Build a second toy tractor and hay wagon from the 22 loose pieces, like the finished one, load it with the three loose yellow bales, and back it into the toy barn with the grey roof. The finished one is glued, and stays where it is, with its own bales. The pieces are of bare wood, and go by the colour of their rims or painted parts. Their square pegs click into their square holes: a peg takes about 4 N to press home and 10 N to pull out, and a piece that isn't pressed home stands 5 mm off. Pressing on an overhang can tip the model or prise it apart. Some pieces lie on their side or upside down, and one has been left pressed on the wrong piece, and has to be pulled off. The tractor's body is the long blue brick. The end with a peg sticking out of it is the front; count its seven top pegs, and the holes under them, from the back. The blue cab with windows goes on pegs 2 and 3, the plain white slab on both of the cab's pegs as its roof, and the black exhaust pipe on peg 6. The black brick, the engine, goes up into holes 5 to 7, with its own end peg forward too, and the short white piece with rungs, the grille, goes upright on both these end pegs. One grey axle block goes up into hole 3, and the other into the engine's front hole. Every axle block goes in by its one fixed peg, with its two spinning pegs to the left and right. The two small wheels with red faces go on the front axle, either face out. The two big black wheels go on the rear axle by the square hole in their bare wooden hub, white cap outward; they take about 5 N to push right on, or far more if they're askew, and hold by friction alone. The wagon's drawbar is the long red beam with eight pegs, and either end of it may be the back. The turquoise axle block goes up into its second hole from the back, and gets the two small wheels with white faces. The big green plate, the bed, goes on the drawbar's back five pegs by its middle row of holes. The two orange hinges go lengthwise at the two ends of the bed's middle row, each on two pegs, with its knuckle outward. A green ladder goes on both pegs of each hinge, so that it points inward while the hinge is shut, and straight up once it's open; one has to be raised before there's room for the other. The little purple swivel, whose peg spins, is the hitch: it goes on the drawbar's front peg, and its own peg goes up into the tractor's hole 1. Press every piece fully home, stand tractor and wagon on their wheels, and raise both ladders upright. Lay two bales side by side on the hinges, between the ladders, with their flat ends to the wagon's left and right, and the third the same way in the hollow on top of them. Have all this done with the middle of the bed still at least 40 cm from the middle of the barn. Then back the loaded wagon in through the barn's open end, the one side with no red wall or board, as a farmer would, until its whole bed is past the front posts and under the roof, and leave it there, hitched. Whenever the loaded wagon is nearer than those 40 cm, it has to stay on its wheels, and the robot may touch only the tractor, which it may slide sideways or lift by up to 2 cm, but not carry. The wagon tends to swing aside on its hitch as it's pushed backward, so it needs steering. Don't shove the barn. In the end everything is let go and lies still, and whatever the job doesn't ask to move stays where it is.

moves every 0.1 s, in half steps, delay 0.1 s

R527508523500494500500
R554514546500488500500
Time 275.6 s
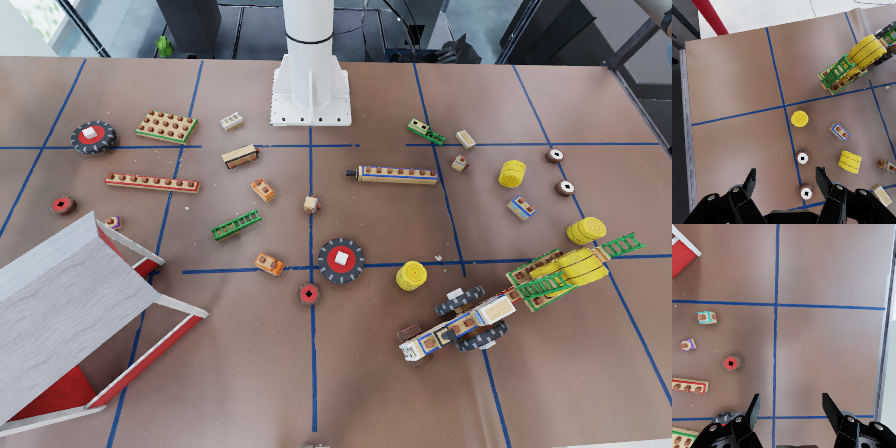C565 R283628335494600505400495492087 L697613347501599490401503516088

R594526580499474498500
R626534607501462497500
R651540629500448496500
R666544641500438496500
R673544648500430496500
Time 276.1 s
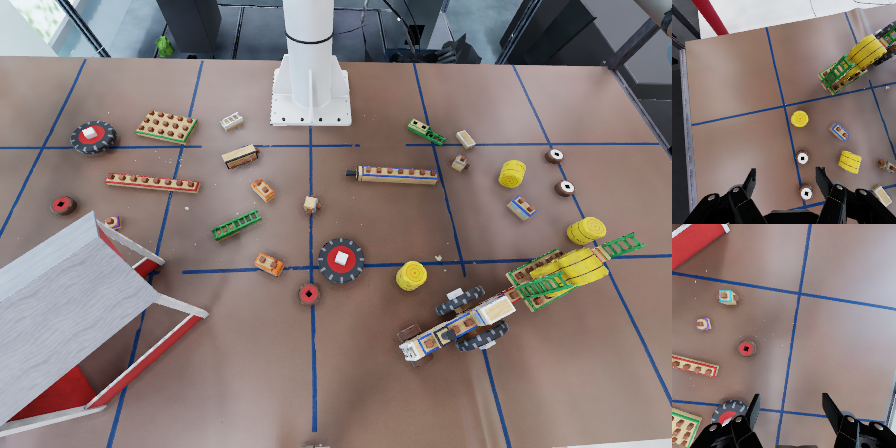C565 R297632346495600504403496477087 L697613347501599490401503516088

R678544652500424496500
R679544654500418496500
R679544654500416493500
R679542654500414493500
R680542655500414493500
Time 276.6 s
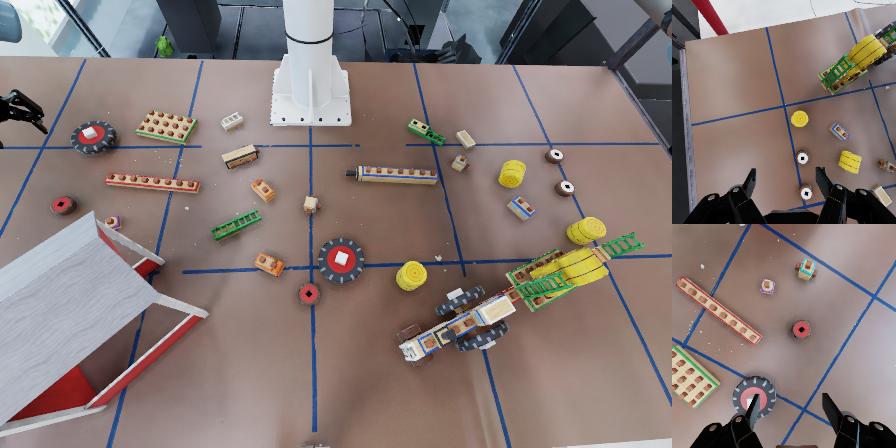C565 R320639366495600502417497445087 L697613347501599490401503516088

R680542655500416493500
R680542655500418493500
R680542655500424493500
R680544655500428493500
R670544647501438494500
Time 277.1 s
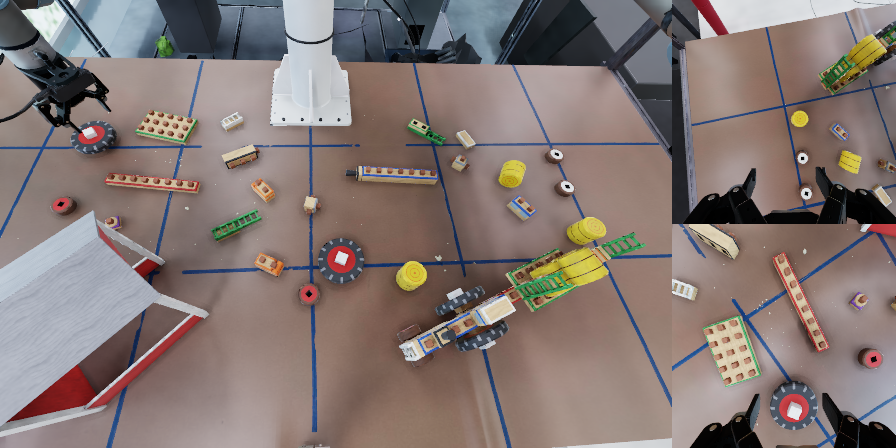C565 R347646389497600500449499414087 L697613347501599490401503516088

R658546639501446494500
R626556612501462497500
R597568585501474497500
R564554556501484497500
R538540533499492498500
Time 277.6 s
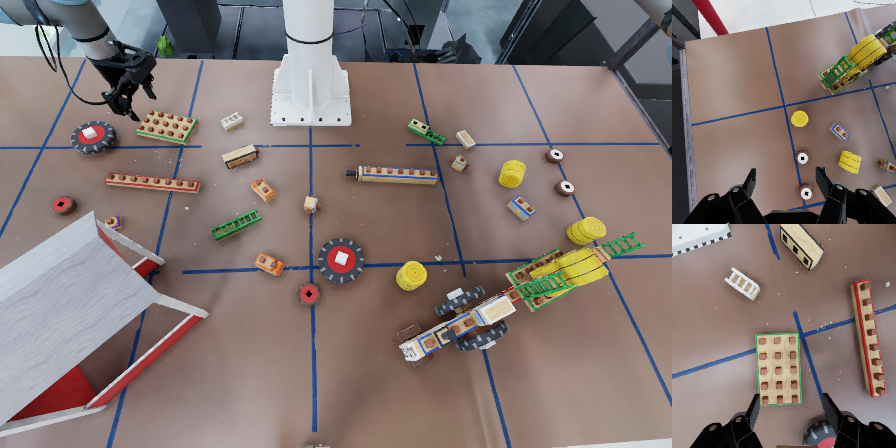C565 R371655410499600500476500403087 L697613347501599490401503516088

R519524519
R508514509
R503508505
R501504502
hold
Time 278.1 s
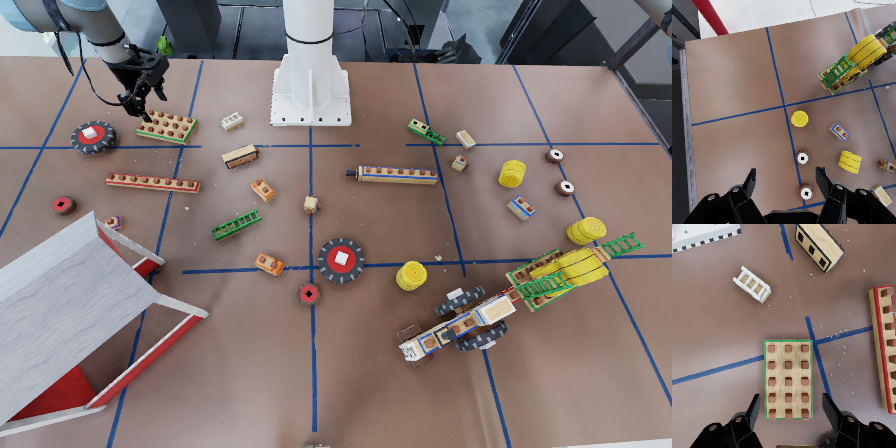C565 R375659413500600500478500402087 L697613347501599490401503516088

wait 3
R498528501
R498558501
R498574501
R498580501
R498566501
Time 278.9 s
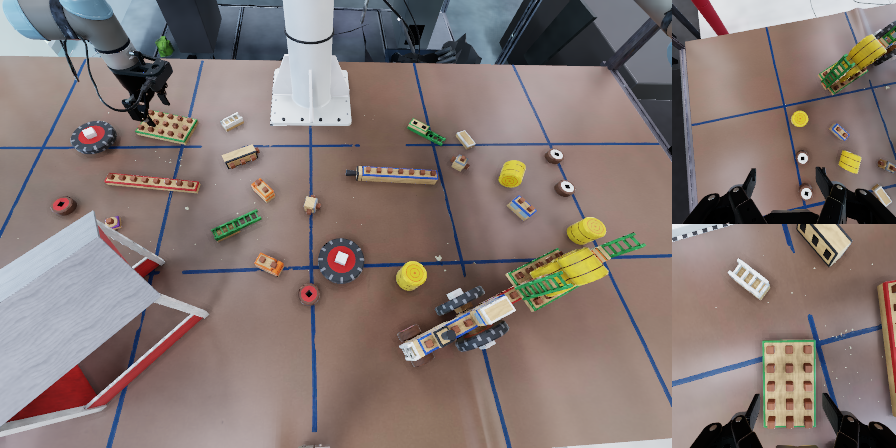C565 R375664413500600500478500402087 L697613347501599490401503516088

R500550500
R499532498
R499518498
R499510498500500500483
R500504500500498500483
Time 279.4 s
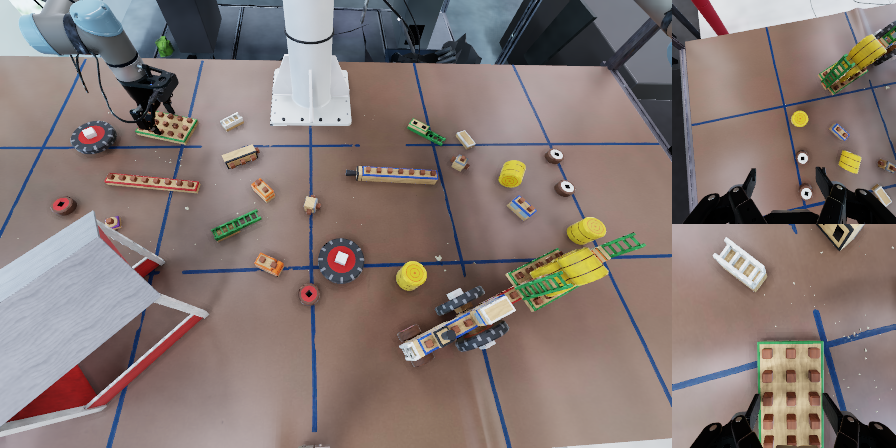C565 R374672413500600500478500402087 L697613347501599490401503516088

R500502500500498500483
hold
R500500500500500500493
R500500500500500500493
R500500500501500502493
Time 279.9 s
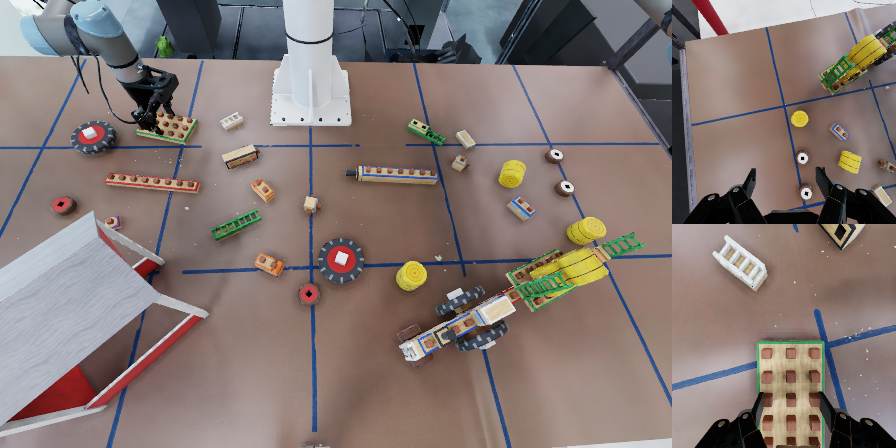C565 R374672413500600500479500402078 L697613347501599490401503516088

hold
hold
hold
hold
hold
hold
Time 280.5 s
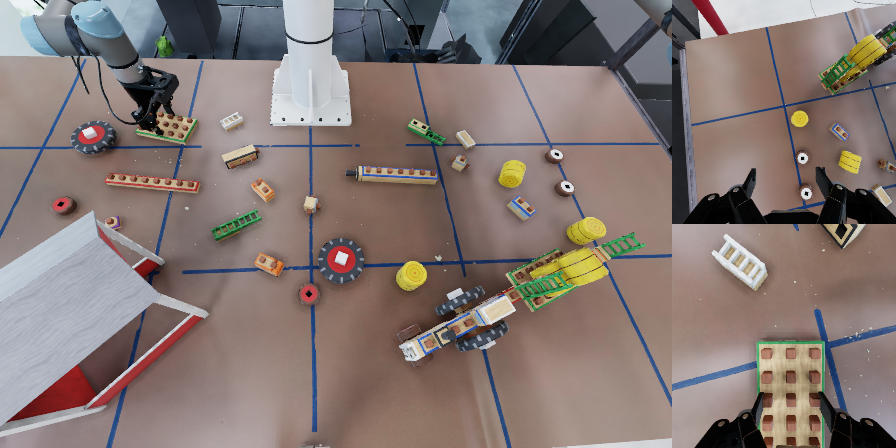C565 R374672413499600500479500402078 L697613347501599490401503516088

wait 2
R498468494
R498436489
R491426442500498500490
R481426396500494500490
R472440349500490500490
R467454319500486500490
R466462303499484498490
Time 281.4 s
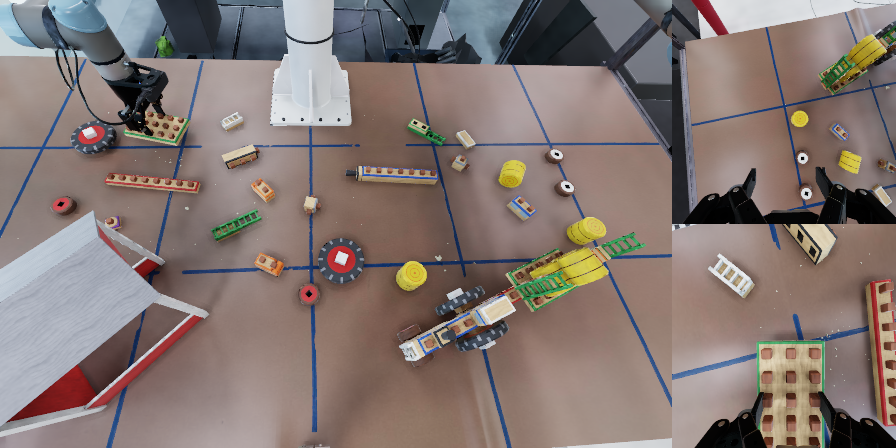C565 R373663403499600500481500402078 L697613347501599490401503516088

R464468295500484500490
R465472304500486500490
R467476315500488500490
R473498351500490500490
R479520385500494500490
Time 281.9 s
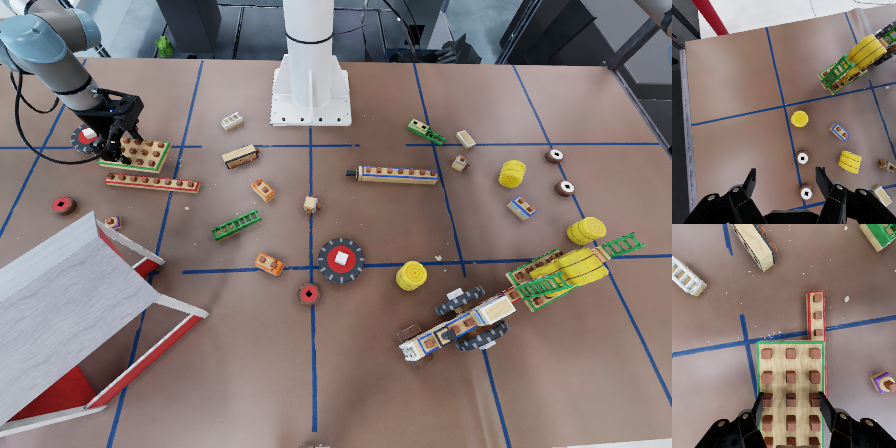C565 R368659376499600500488500401078 L697613347501599490401503516088

R486524426
R491520456
R495512477
R496506491
R498502497
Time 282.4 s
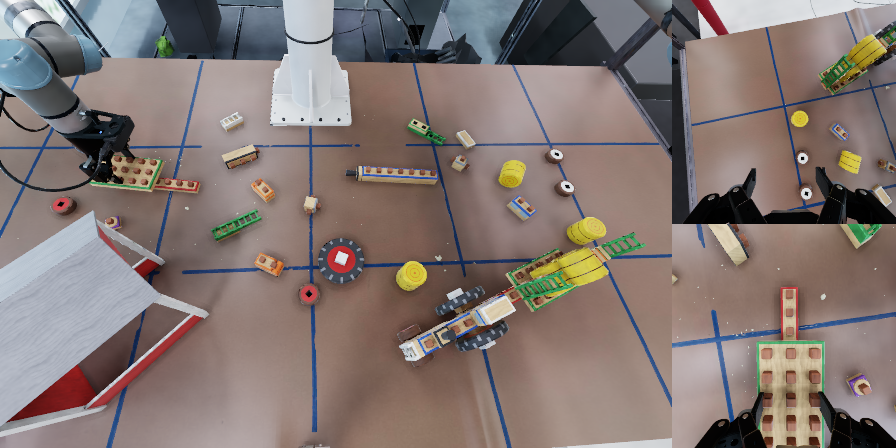C565 R366662362499600500491500400078 L697613347501599490401503516088

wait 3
R501508502501500497490
R499518503
R499518503
R499514503
R501510502
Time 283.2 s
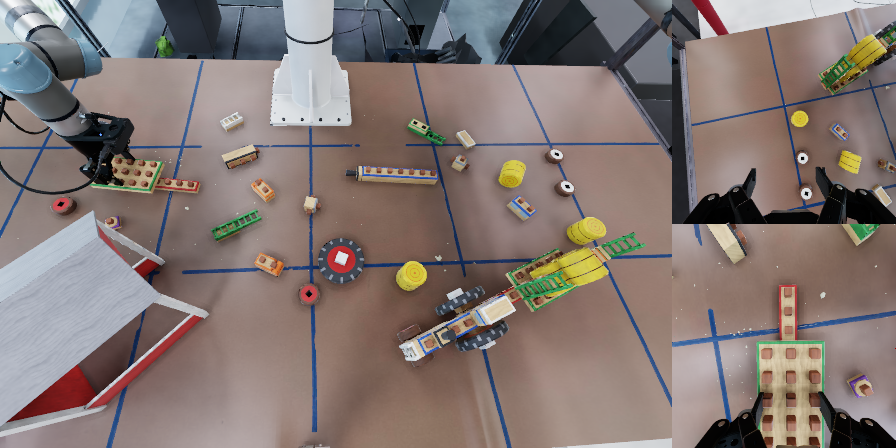C565 R365663362500600500491500400078 L697613347501599490401503516088

R501504502
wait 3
R501502502500498500490
hold
hold
R500502500
R500502500
R500504500
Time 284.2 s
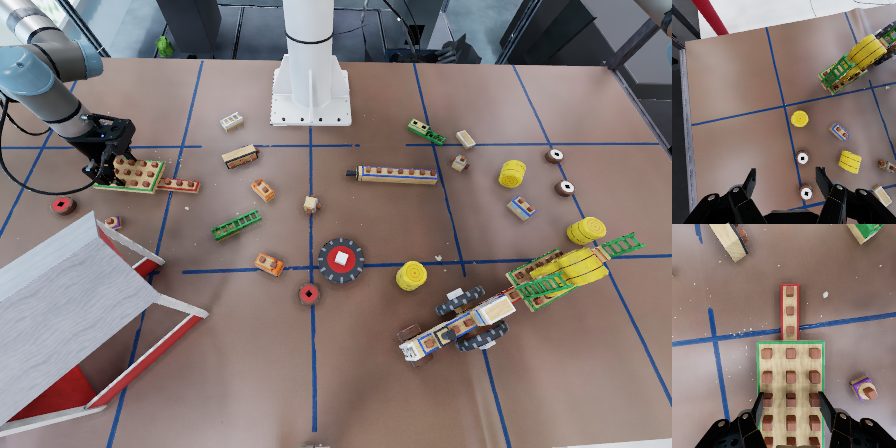C565 R365665362500600500492500400078 L697613347501599490401503516088

R500504500
R500504500
R500504500
hold
R500504500
hold
R500504500
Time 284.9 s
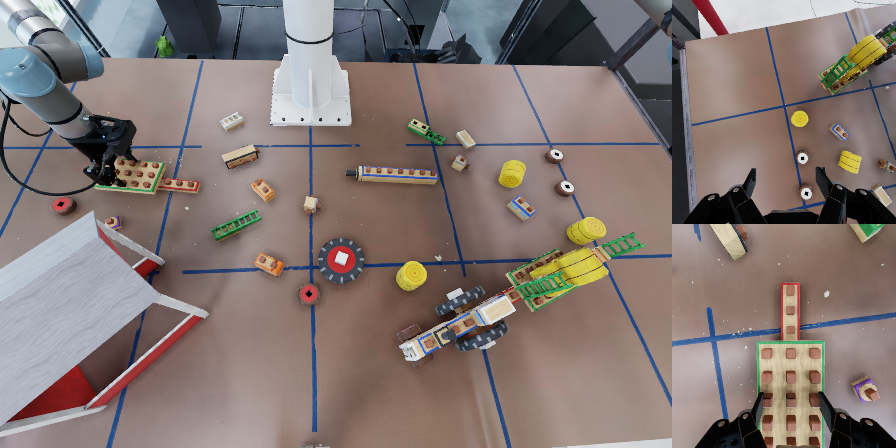C565 R365665362500600500492500400078 L697613347501599490401503516088

hold
R500504500
hold
R500504500
R500506500
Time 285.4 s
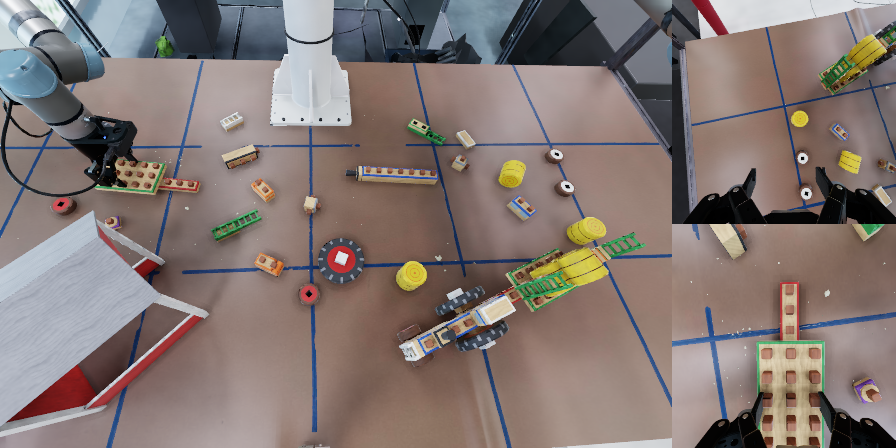C565 R365666362500600500492500400078 L697613347501599490401503516088

R500506500
R500506500
R500506500
R500506500
R500506500
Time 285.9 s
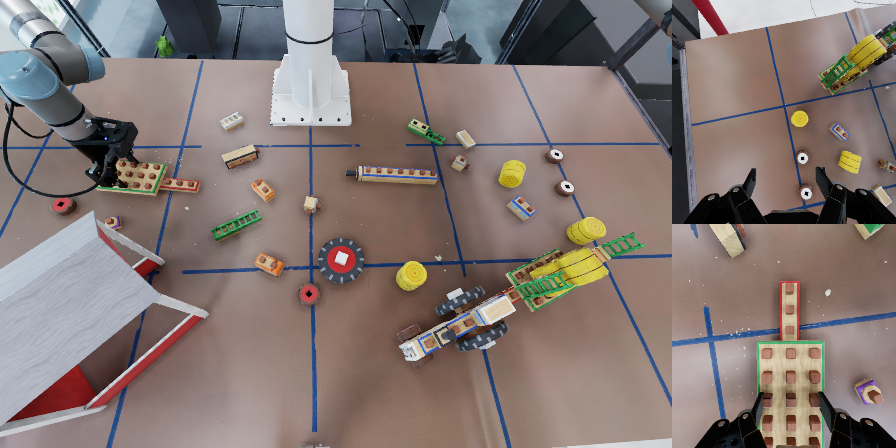C565 R365667362500600500492500400078 L697613347501599490401503516088

R500508500
R500508500
R500508500
R500508500
R500506500
